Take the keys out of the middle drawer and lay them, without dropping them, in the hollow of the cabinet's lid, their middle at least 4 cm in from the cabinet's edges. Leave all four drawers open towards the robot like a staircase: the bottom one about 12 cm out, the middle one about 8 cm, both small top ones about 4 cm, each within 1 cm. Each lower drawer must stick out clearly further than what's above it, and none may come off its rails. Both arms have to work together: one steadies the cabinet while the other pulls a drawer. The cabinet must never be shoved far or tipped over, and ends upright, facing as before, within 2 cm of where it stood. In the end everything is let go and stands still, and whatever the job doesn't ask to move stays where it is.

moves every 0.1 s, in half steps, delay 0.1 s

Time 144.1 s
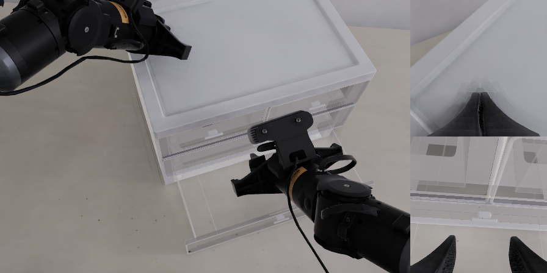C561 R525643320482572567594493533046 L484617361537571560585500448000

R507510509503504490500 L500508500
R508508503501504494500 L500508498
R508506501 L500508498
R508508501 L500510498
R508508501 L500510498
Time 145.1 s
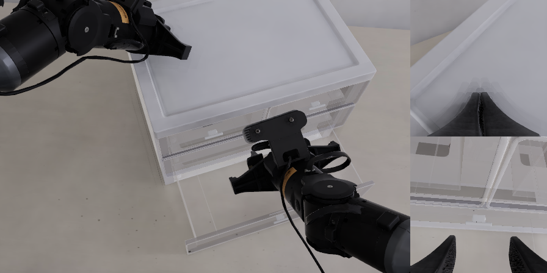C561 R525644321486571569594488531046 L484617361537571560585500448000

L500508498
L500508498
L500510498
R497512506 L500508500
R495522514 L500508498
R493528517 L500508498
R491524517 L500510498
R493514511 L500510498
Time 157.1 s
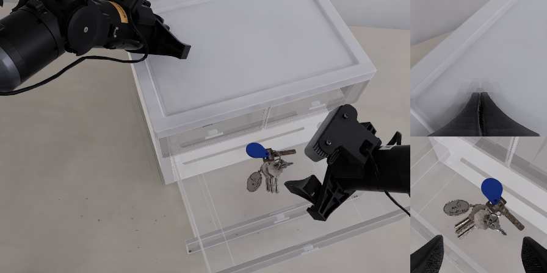C561 R536640312448578535559502581068 L483617361537571560585500448000

R464540529 L502508498
R470530525 L502508498
R477526518504498500496 L502508498
R483524514 L502508498
R485524509 L502508496
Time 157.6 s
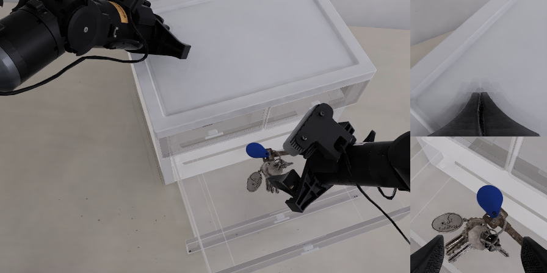C561 R531647317448578536560503580065 L483617361537571560585500448000

R489520507 L502508496
R488518505 L502508498
R492512503 L502508498
R494510501 L502508496
R496510498 L502508496
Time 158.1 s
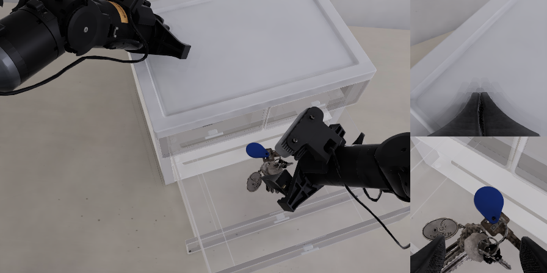C561 R529651318448578536560503580065 L483617361537571560585500448000

R496512498 L502508498
R496512498 L502508498
R496508498502496500460 L502508496
R496504498502496500460 L502508496
R496502496500496500460 L502508498
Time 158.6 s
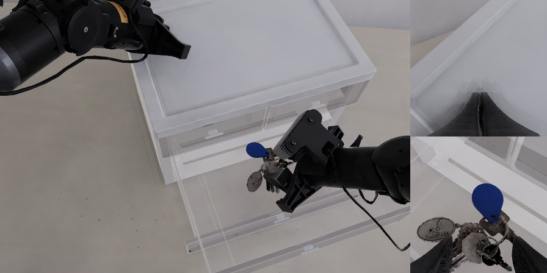C561 R529652319448577537561503579039 L483617361537571560585500448000

R499506494500494496462 L502508498
R499506494500494496462 L502508496
R499506494500494496462 L502508498
R499506494500494496490 L502508498
R499506494500494496490 L502508496
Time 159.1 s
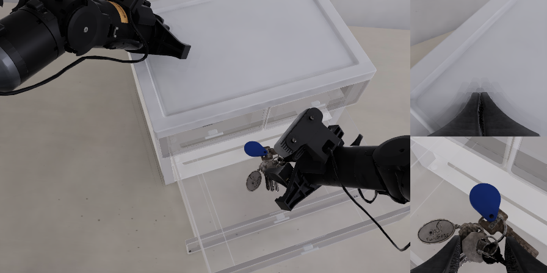C561 R529652319448577538561503579038 L483617361537571560585500448000

R500504496500494498490 L502508498
R500504496502494498490 L502508498
R500504496 L502508496
R500504496 L502508498
R500504496 L502508498
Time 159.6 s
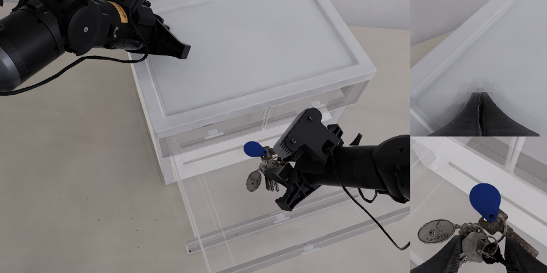C561 R529652319448577537560502580038 L483617361537571560585500448000

R500506496 L502508498
R500506496 L502508498
R500506496 L502508498
R500506496 L502508498
R502506496 L502508498
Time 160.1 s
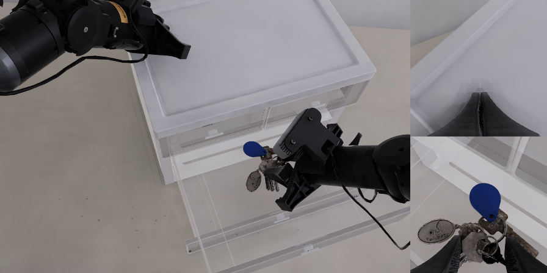C561 R529652319448577537559501581038 L483617361537571560585500448000

R502504496 L502508498
R505486486 L502508498
R508466475 L502508498
R518430452 L502508498
R525396440 L502508498
